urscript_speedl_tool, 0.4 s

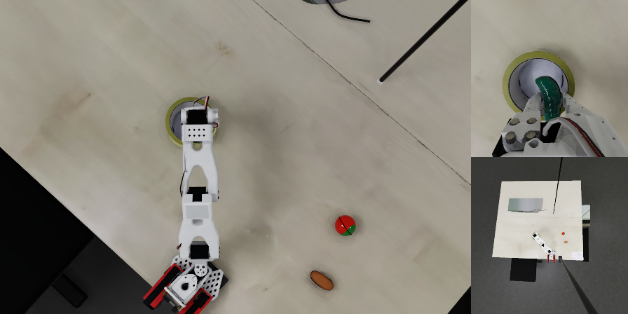R -72 1415 290, -1 99 13, 100 0 9, 21. Camera 1476, 0 99 16, 100 0 0

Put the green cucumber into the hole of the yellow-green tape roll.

speedl(in_tool([0.006, -0.024, 0.000, 0.01, 0.02, -0.08]), a=5)
rq_move(255)
